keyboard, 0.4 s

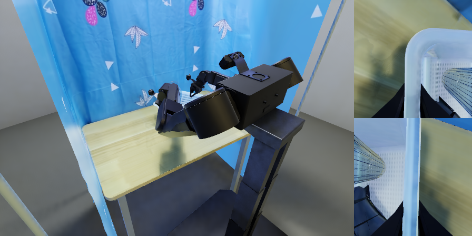R 103 639 1212, -46 89 1, 52 25 82, 17. L -91 645 1051, -15 92 35, 48 -24 84, 17. Camera 739, 0 56 83, 100 0 0

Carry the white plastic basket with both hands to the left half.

R> r12 x17 L> r12 x17
